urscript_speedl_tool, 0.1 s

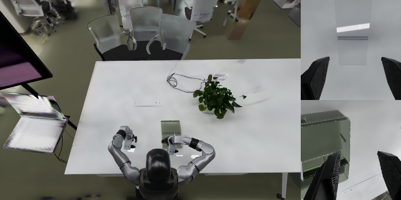R 91 1079 341, -42 88 21, -90 -43 -2, 44. L -170 1138 364, 0 100 0, -99 0 14, 66. Camera 1192, -1 83 55, 100 2 0

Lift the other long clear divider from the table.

speedl(in_tool([0.021, 0.127, -0.005, -0.62, 0.03, 0.13]), a=5) # right
rq_move(116) # right
speedl(in_tool([0.000, 0.000, 0.000, 0.00, 0.00, 0.00]), a=5) # left
rq_move(46) # left
